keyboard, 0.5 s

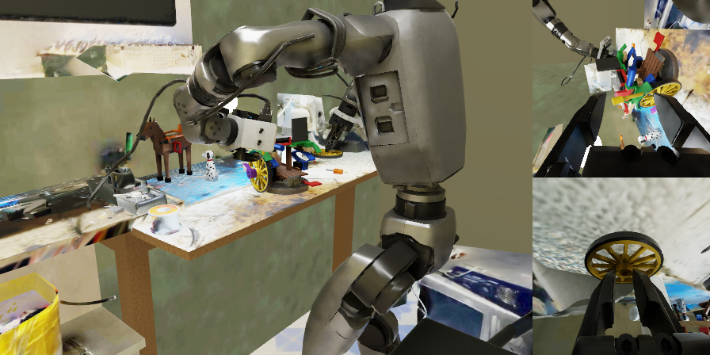R 168 261 1149, -41 91 8, -20 0 -98, 18. L -10 175 830, 56 31 77, -18 95 -26, 56. Camera 302, 0 29 96, 100 0 0

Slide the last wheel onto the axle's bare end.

R> d13 r7 s12 k7 e5 j1 x18 L> d2 r15 w10 k8 q4 l1
